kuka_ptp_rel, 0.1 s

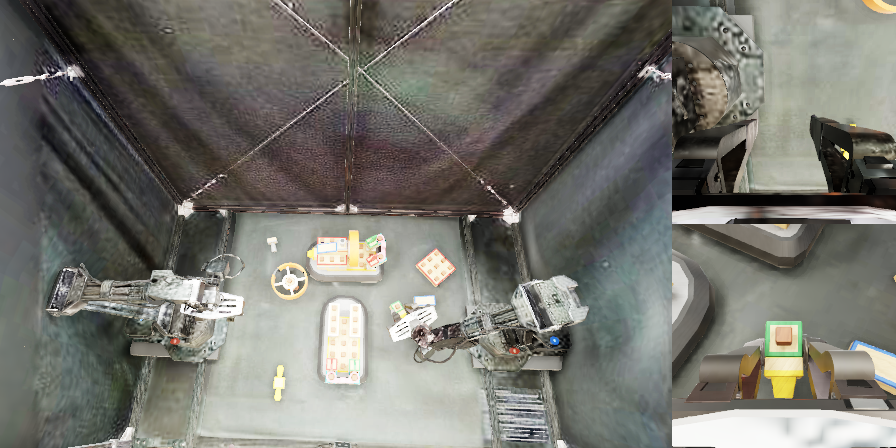R joints 12 0 53 -63 43 -56, 66 -164 54, 55 31 -77, 49 -87 -1, 31. L joints 1 -44 43 0 90 -90, -2 334 200, 0 -1 -100, 0 -100 1, 45. Camera -219 19 1228, 44 2 -90, 3 -100 0

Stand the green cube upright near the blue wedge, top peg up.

R: PTP_REL {A1 -0.03, A2 0.79, A3 0.09, A4 -0.90, A5 -0.36, A6 1.22}
R: GRIP(0.0)
L: GRIP(45.9)
